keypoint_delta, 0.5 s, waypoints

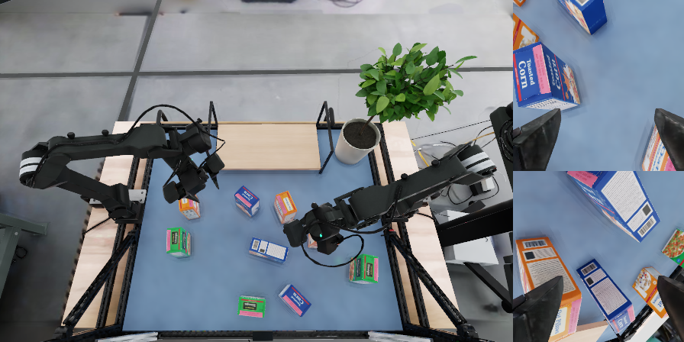R 109 762 169, -57 82 4, -74 -49 -47, 66. L -150 741 265, 42 84 -35, -82 18 -54, 66. Camera 920, 0 91 41, 100 0 0

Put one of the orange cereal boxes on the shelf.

R440524449520490552570558469 L461510522435496498456521462
